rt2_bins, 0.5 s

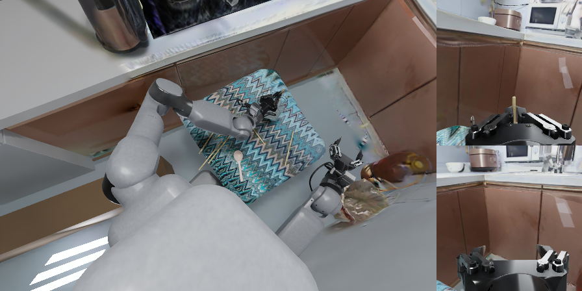R 657 -198 274, 95 14 -27, 15 -99 0, 88. L 685 168 193, 98 0 -19, 2 -99 13, 5. Camera 100 9 1148, 19 19 -96, 71 -71 0

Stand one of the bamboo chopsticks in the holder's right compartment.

0 128 128 128 128 128 128 0 127 129 125 128 128 128 255
